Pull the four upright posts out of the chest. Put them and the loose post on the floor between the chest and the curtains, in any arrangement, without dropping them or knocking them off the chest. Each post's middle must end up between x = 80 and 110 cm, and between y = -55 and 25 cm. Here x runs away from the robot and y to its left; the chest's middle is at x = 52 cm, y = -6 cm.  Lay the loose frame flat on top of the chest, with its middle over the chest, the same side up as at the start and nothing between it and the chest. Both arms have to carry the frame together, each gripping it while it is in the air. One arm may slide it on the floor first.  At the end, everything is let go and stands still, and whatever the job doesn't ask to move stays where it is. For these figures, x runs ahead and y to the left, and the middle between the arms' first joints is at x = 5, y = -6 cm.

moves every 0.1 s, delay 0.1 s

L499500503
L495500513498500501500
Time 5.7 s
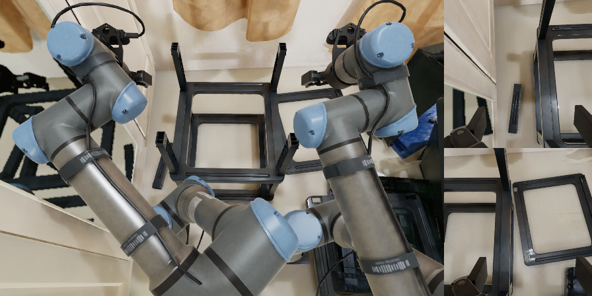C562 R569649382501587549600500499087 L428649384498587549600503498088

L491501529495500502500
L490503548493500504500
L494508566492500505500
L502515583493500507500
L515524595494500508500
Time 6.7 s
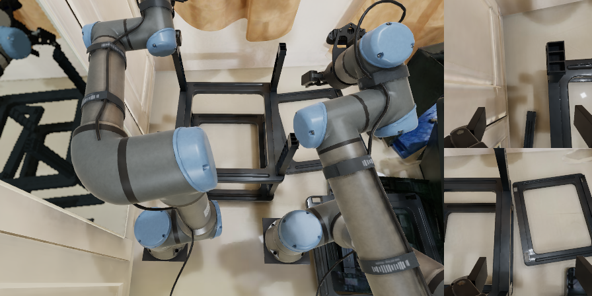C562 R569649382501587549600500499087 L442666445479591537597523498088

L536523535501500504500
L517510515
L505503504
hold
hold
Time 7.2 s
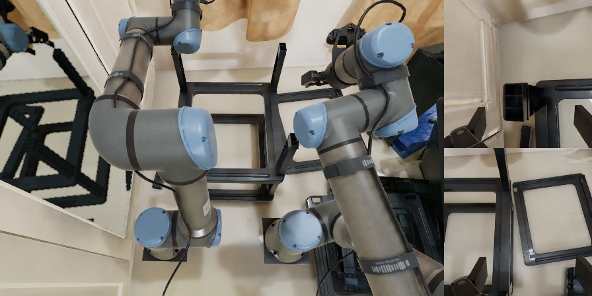C562 R569649382501587549600500499087 L454674457475589538596528498088

hold
R499499505
R495498517
R490498537498500500500
R485500556497500500500
R483505573496500500500
R481512584496500500500
R481521591495500500500
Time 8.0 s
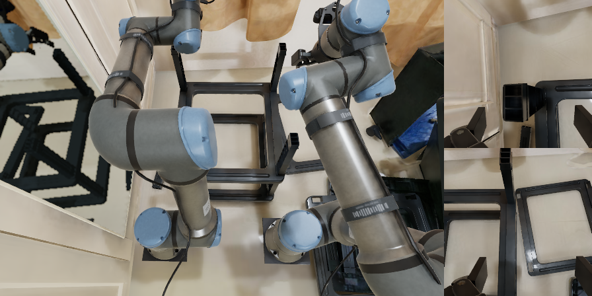C562 R563650403501589546600500499087 L454674457475589538596528498088

R481531594495501500500
R484539592496501500500
R487544584496501500500
R491544571497500501500
R493538554497500501500
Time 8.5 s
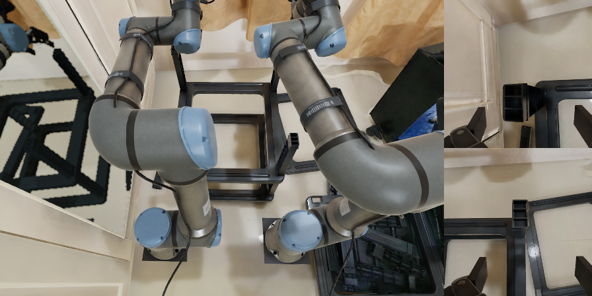C562 R556665444501592539600500498087 L454674457475589538596528498088

R497525534
R498511515
R500502504
hold
hold
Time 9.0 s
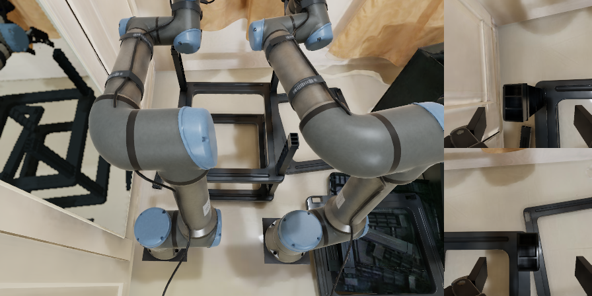C562 R555674455500593537600500498087 L454674457475589538596528498088

hold
R500504502500500500489 L495502502500500494489
R500508504500500500489 L490504504500500487489
R501510504500500500490 L487504504500500485491
R501511504500500500489 L487502503500500485490
R501512504500500500489 L487503502500500485489
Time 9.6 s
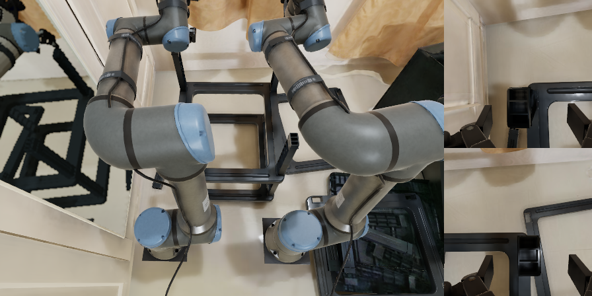C562 R554676456500593538600500498076 L451675459488592538599514498077

R501511504500500500490 L487503502500500486489
R501511502499500499489 L493507501500500492488
R501511500499500500489 L497512500500500498489
R500513500500500500490 L499517499500500500490
R500513500 L499518499
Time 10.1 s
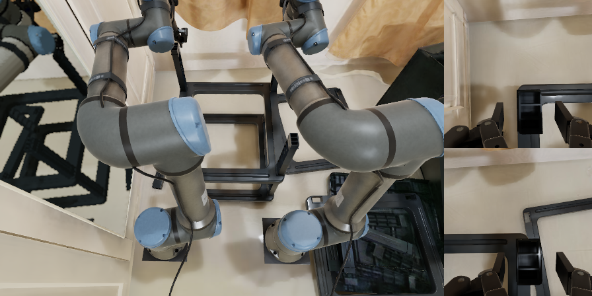C562 R555680457501593537600500498054 L448678460501593538600500498055

R500513500 L500517499
R500513500 L499517500
R500509500 L499512500
R500504500499500499460 L499506500500500500460
R501501500499500499460 L500501499500500500460
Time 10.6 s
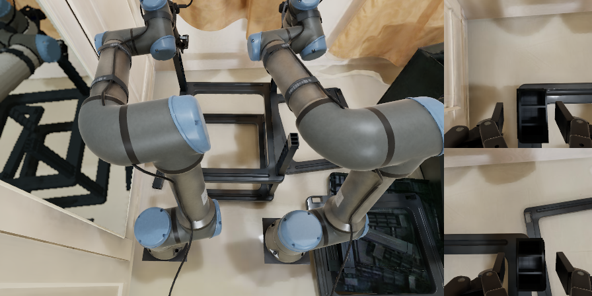C562 R555685457500593538600500498053 L448685460501593538600500498054

R500501500500500500460 L500501499499500500460
R500501500500500500465 L500501499499500500463
R500501500500500500473 L499500499500500500474
R501501499500500500473 L500500500500500500474
R501501500500500500473 L500500499500500500474
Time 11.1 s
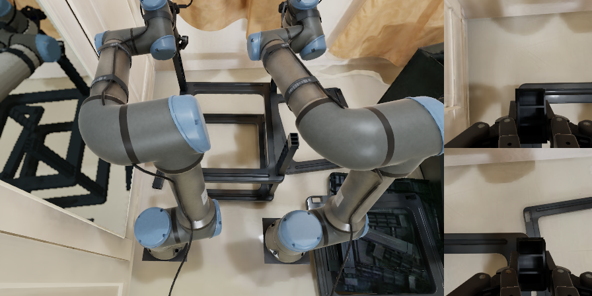C562 R555685457501593537600500498027 L448685460501593537600500498027

hold
hold
hold
hold
R500495500 L500494499
R500489500 L500488500
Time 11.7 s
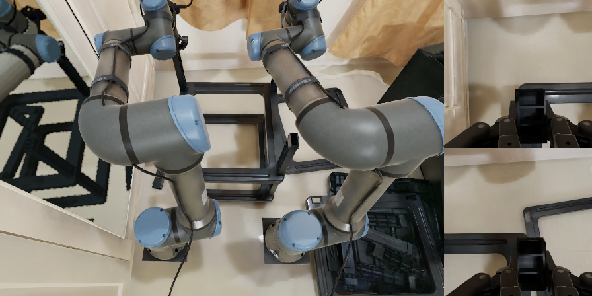C562 R555685457501593537600500498027 L448685460501593537600500498027

R500483500 L500483500
R500482500 L499482501
R500483504505500500490 L500483504505500500490
R500484509510500500490 L500484509510500500490
R500485511513500500490 L500486511513500500490
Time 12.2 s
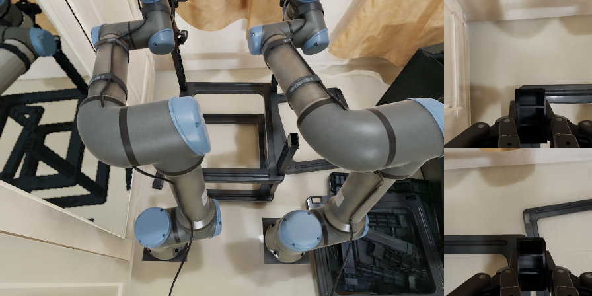C562 R555679458501592540600500498027 L448678460501592540600500498027

R500485511513500500490 L499486511513500500490
R500485510513500500490 L499486511513500500490
R500485510513500500490 L499486511513500499490
R499491506509500500490 L499491507508500499490
R499496503504500500490 L499495503503500500490
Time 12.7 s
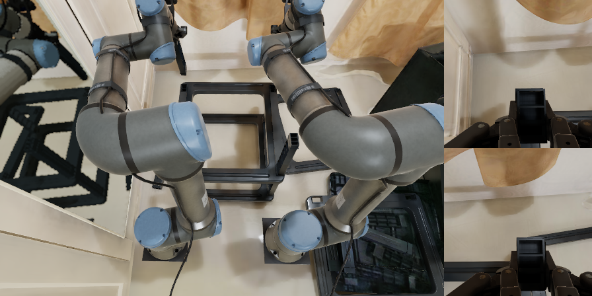C562 R555672463501582557600500498027 L448673465502582557600500498027

hold
hold
hold
hold
L502507505
L507527519498500499490
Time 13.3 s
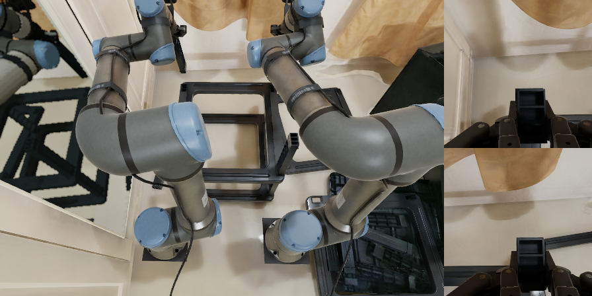C562 R555672463501581559600500498027 L448672466501581558600500498027

L515556538494500499490
L524586553491500499490
L533609558489500500490
L540626554489499500490
L544632544489500500490
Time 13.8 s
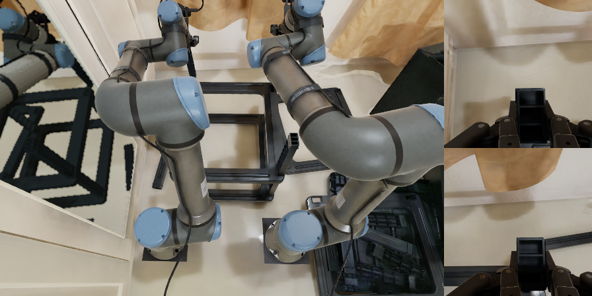C562 R555672463501581559600500498027 L458705485502587549600499498027

L543626531490500501490
L536605519492500501490
L524569510495500501490
L510532503
L502508501
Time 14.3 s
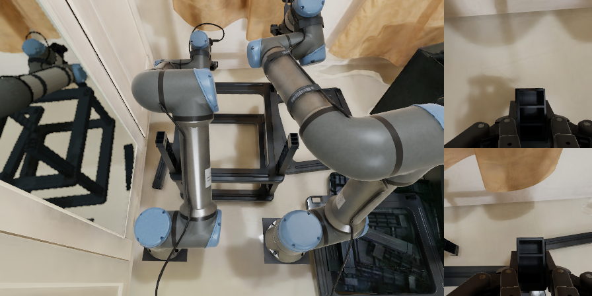C562 R555672463501581559600500498027 L474751496501593537600500498027

hold
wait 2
R498507505
R493527519497500500490
R485557537494500500490
R479587552490500500490
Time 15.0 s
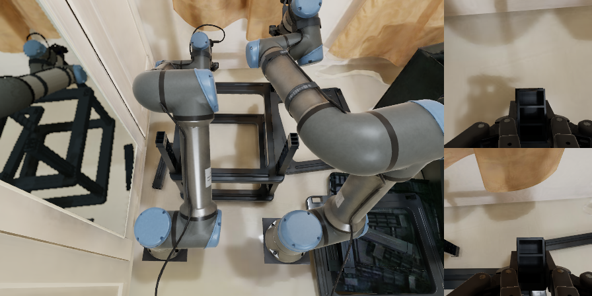C562 R553677467501582558600500498027 L474752496501593537600500498027

R475612556489500500490
R475627554488500500490
R476634544489500500490
R481626533490500500490
R486606520492500500490
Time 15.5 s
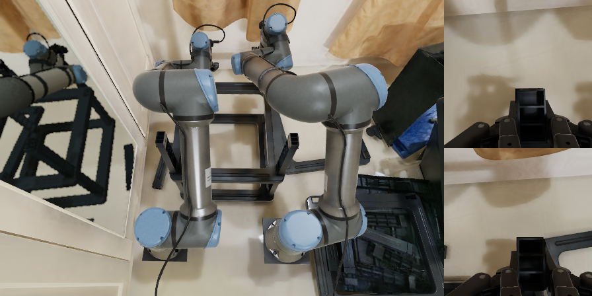C562 R543728490501590543600500498027 L474752496501593537600500498027

R492570510494500500490
R496534503497500500490
R499510500
R500503499
R500503499
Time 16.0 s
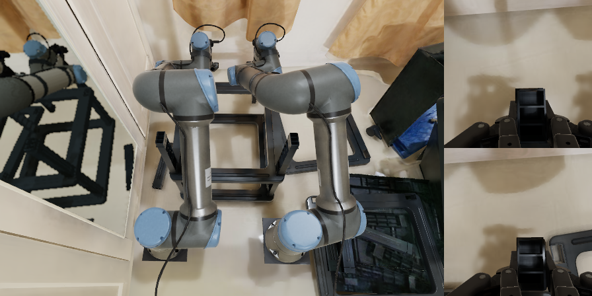C562 R540751495501593538600500498027 L474752496501593537600500498027

R500503499
R500502499
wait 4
R500506500 L500506500
R500512500 L500511500
R500513500 L500512500
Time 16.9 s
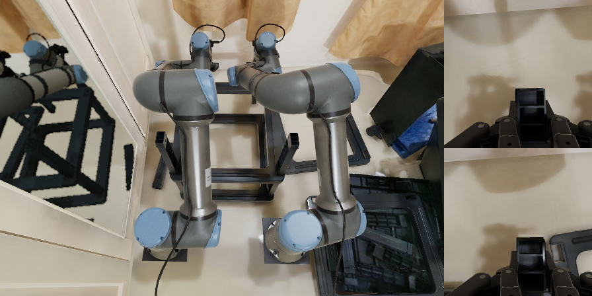C562 R540753494501593537600500498027 L474753496501593537600500498027

R500509500 L500510499
R500504500500500500527 L500506499500500500528
R500502500500500500528 L500503499500500500528
R500500500500500500528 L500501499500500500528
R500500500500500500518 L500501499499500500519
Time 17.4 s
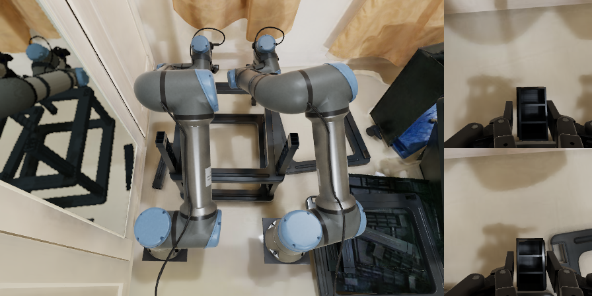C562 R540756494501593537600500498042 L474756496501593538600500498042

R500500500500500500505 L500501499499500500507
hold
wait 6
R500494500 L500494500
R500488500 L500488500
R500482501 L500482500
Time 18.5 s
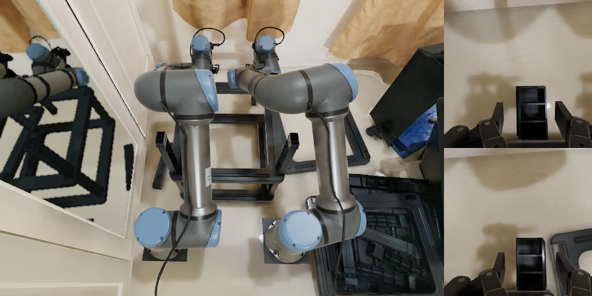C562 R540755494501593537600500498054 L474756496501593536600500498055

R499480502 L500479501
R499480502 L500479501
R500480501 L500479501
R500480501 L500479501
R500481501 L500480501
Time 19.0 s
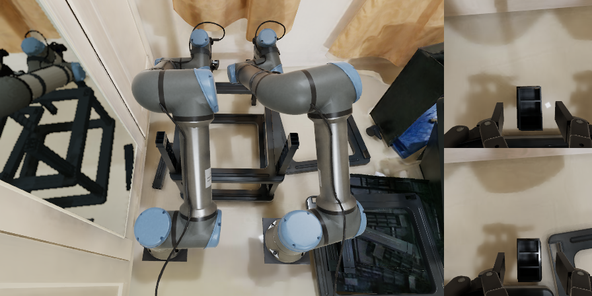C562 R540748494501593537600500498054 L474748496501593536600500498055

R500487501 L500486501
R500493501 L500492501
R500497501 L500496501
R500497501 L500496501
R500497501 L500497501
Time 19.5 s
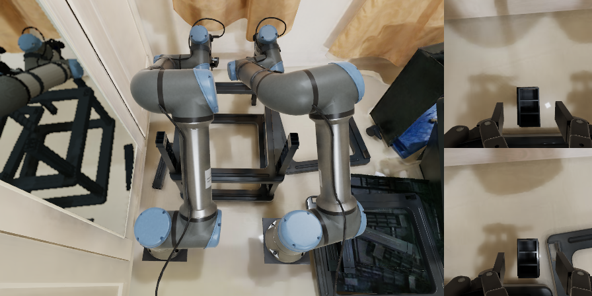C562 R540745494501593537600500498054 L474745496501593537600500498055

R500498501
hold
hold
hold
L498496499
L492486495
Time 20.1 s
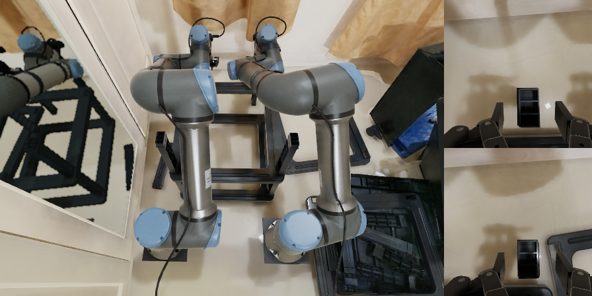C562 R540744494501593537600500498054 L474744496501593537600500498055

L482471487499500501500
L473456477
L465443468498499501500
L460433458497499501500
L456426447496500502500
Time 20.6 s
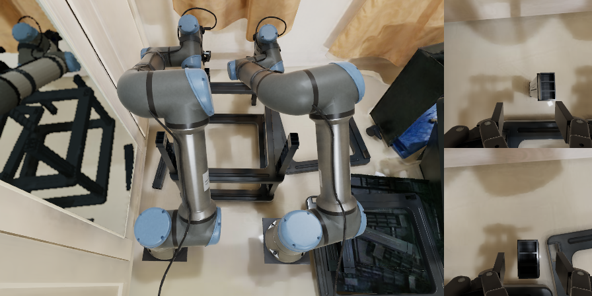C562 R540744494501593537600500498054 L463726487500593536600501498055

L455422434496500502500
L456423422496500502500
L459425411496500501500
L464431402496500501500
L471438395496500501500
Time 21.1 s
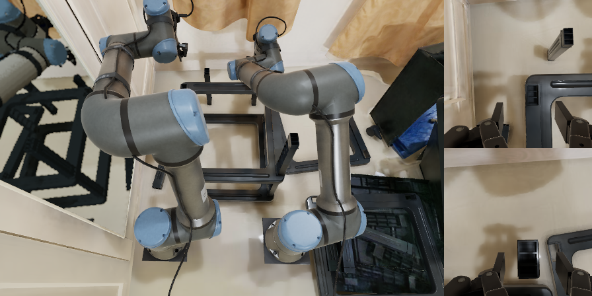C562 R540744494501593537600500498054 L443691454497595530600504498055

L480448390496500501500
L488459388496500500500
L496470389496499500500
L503481393496500500500
L509490400496500500500
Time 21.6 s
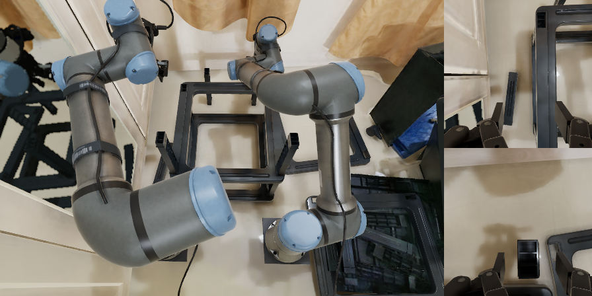C562 R540744494501593537600500498054 L436670404496597524600505498055

L513499409496500499500
L517506419496500499500
L518511430497500499500
L517513442
L514513455498500499500
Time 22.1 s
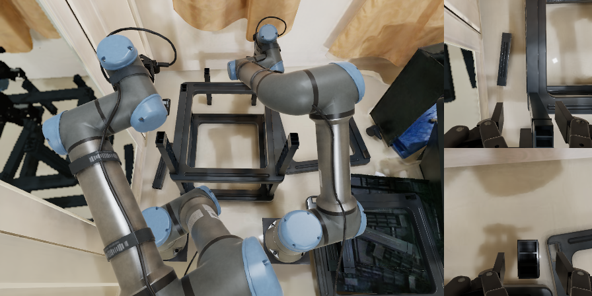C562 R540744494501593537600500498054 L442670366496598519600504498055

L512511468
L508507482
L504504492
L501502498
hold
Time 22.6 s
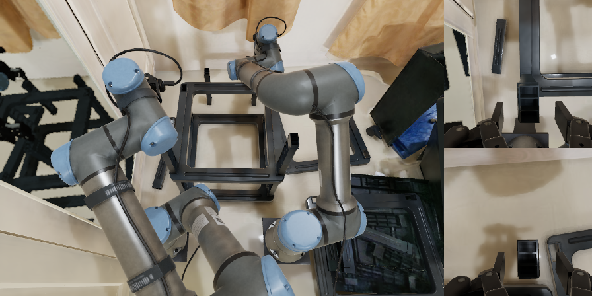C562 R540744494501593537600500498054 L446673355497598518600504498055

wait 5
R499497498
R495487493
R490472485499500501500
R484456476
R480444466498500501500
R478434455
